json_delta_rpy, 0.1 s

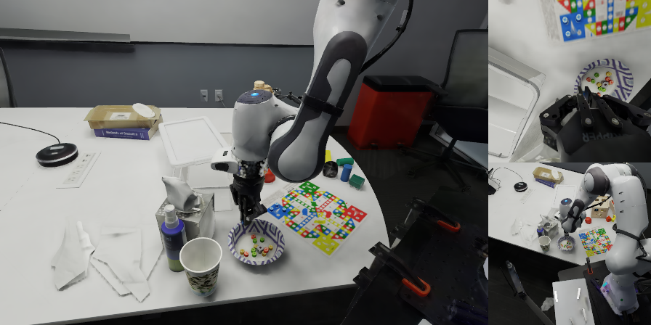R 515 143 64, 1 0 -100, -99 16 -1, 13. Camera 167 515 590, 58 -59 -56, -70 -72 4

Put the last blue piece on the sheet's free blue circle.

{"arm": {"position": {"x": 9.7, "y": -17.9, "z": -3.6}, "rotation": {"roll": 0.0, "pitch": 0.2, "yaw": -5.3}, "grip": 0.00}}
